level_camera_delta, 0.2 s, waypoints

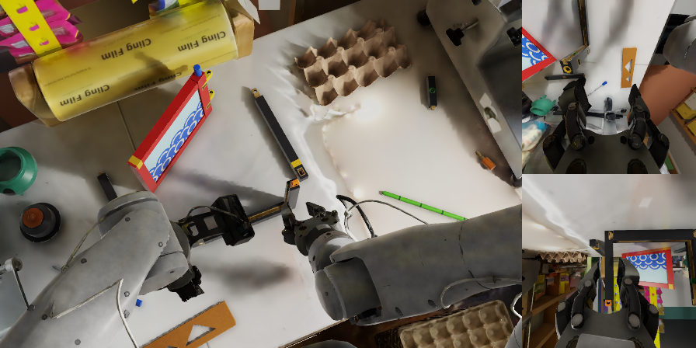R 67 982 243, -26 75 61, -93 -1 -38, 31. L -114 874 126, 8 100 4, 44 0 -90, 70. Camera 1063, 0 95 30, 100 0 0

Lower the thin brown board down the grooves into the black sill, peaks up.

R500500500500500500501 L476576447490495517501
